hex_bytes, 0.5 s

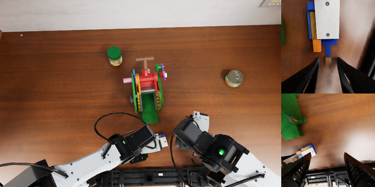R 180 675 85, 0 94 33, 98 6 -18, 79. L -2 771 49, 26 96 6, 23 0 -97, 41. Camera 785, -1 93 36, 100 1 0

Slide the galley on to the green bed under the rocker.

81181C8027EF8058312CB8177F97D982C815811FFF
